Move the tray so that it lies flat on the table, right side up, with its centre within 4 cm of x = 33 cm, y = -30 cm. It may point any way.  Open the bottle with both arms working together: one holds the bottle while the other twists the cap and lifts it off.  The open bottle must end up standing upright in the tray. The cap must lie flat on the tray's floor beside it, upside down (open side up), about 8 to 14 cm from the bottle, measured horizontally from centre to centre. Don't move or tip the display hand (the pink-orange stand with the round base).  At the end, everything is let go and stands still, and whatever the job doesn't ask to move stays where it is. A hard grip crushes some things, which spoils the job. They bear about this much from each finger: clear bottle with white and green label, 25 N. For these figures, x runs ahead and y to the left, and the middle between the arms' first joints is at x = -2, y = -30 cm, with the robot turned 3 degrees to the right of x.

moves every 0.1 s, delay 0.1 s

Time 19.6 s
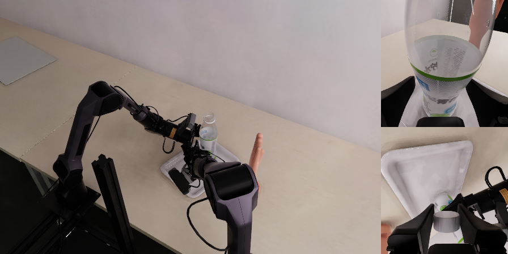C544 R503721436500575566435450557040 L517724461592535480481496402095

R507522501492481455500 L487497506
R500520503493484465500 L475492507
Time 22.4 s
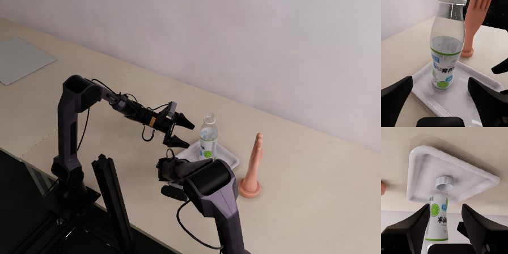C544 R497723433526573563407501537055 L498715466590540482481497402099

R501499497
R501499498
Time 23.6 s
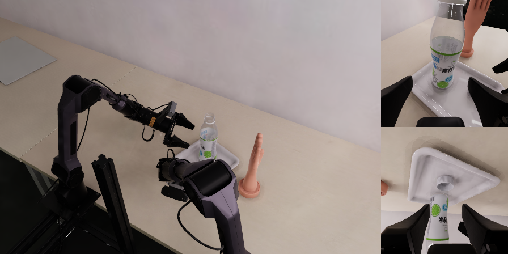C544 R497723432526574562407501537055 L498715466590540482481497402099

hold
hold
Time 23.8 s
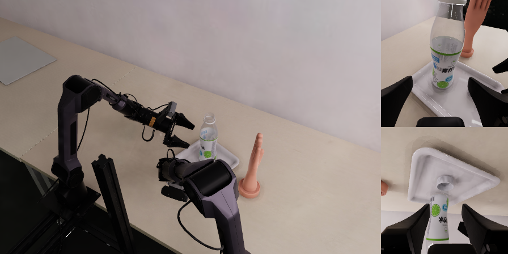C544 R497723432526574562407501537055 L498715466590540482481497402099

hold
hold
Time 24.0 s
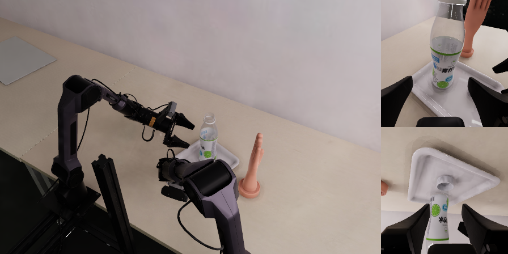C544 R497723432526574562407501537055 L498715466590540482481497402099

done
